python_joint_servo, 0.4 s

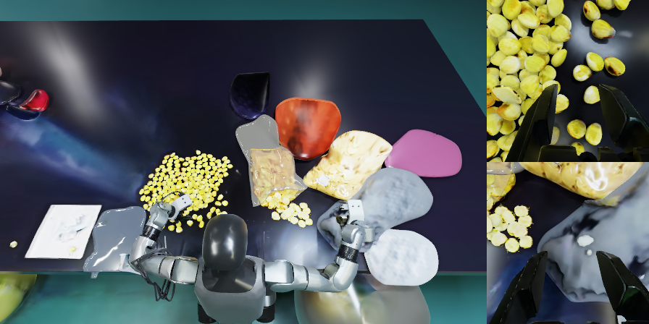R joints -9 -71 -38 8 13 68 67, 238 -417 154, 58 2 -81, 3 -100 -1, 49. L joints -26 71 -11 -7 -22 45 -62, 265 222 53, 24 -45 -86, -84 -55 5, 41. Camera -124 -47 1127, 53 3 -85, 5 -100 -1
right.servo_j([-0.151, -1.236, -0.659, 0.146, 0.232, 1.183, 1.175])
right.gripper.move(0.049)
left.servo_j([-0.458, 1.243, -0.194, -0.120, -0.379, 0.788, -1.082])
left.gripper.move(0.041)

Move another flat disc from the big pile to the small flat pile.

right.servo_j([-0.151, -1.236, -0.659, 0.147, 0.232, 1.183, 1.175])
right.gripper.move(0.050)
left.servo_j([-0.137, 1.319, 0.097, 0.049, -0.410, 0.650, -1.058])
left.gripper.move(0.039)
